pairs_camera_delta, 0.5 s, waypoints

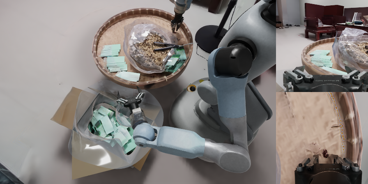R 272 -449 1301, 3 41 91, 82 -54 22, 33. L -58 -21 962, -28 -71 65, 95 -27 12, 104. Camera 1406, -1 -45 -89

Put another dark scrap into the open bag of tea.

R: position x=+1 y=+1 z=+7 rotation rx=+0.3 ry=+0.3 rz=-0.1 grip=-33
